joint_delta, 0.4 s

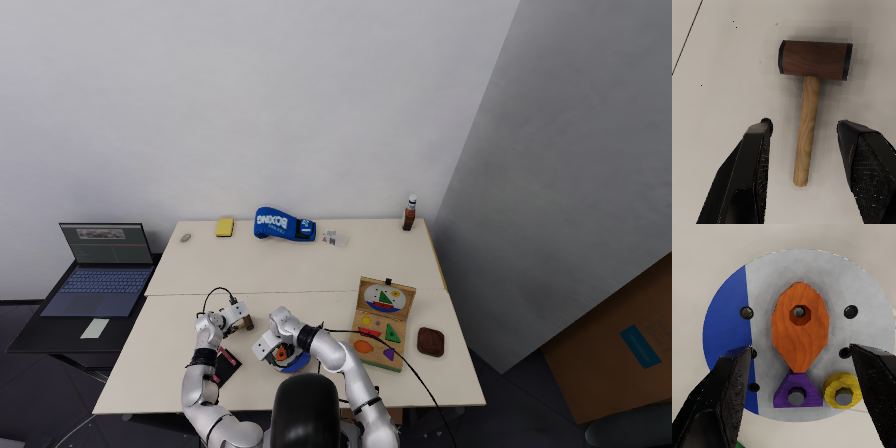R joints -112 4 93 52 31 18 79, 275 108 113, -9 8 -99, 76 65 -1, 56. L joints -55 58 -33 35 1 26 -62, 377 296 74, 43 -12 -90, -79 -54 -30, 36. Camera -62 -44 1023, 69 -2 -73, -3 -100 0

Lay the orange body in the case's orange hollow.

R517514514505498496484501 L500500500500500500500501
